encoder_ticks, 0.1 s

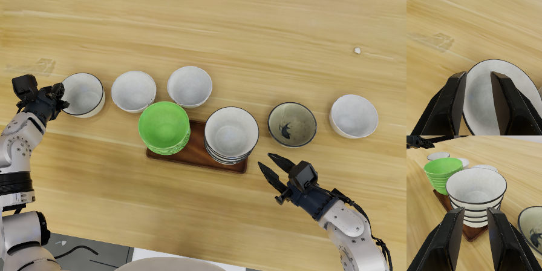R joints 15 -62 -1 -28 54 20 29, 272 -124 149, 61 73 -32, 76 -64 -2, 23. L joints -22 48 7 25 -55 43 4, 389 370 96, 84 17 -51, 32 -92 21, 24. Camera 123 -20 693, 32 5 -95, 15 -99 0
2215,1338,2032,1724,2666,2274,2374,23,1800,2599,2131,2331,1422,2538,2096,24

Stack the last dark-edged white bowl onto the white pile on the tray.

2233,1334,2024,1724,2663,2269,2380,24,1782,2604,2122,2369,1436,2533,2087,24
